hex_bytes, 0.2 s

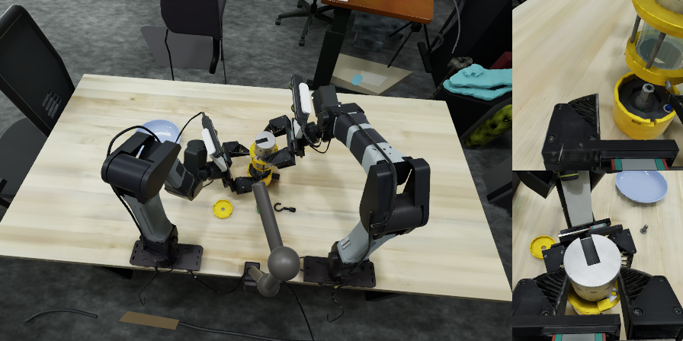R 36 653 452, -87 49 1, -5 -11 99, 56. L 8 779 471, 89 29 34, 35 4 -94, 89. Camera 846, 2 87 50, 100 -2 0

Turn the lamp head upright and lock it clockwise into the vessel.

800800800800800800D627FB8048007FD7FC7F70BF
